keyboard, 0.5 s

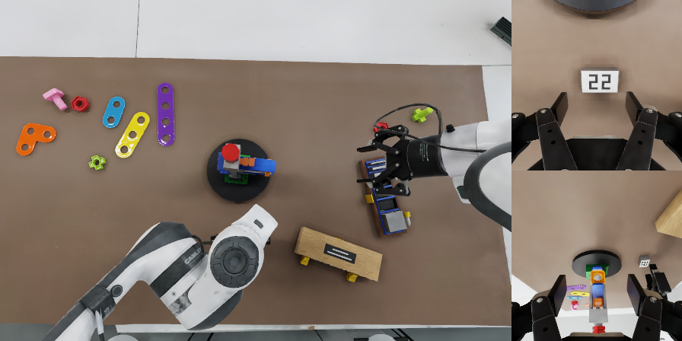R 251 563 102, -56 83 3, -9 -3 -100, 70. L -23 714 -69, -1 100 0, 100 1 5, 72. Camera 765, 2 99 16, 100 -2 0

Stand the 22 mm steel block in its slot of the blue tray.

R> x1
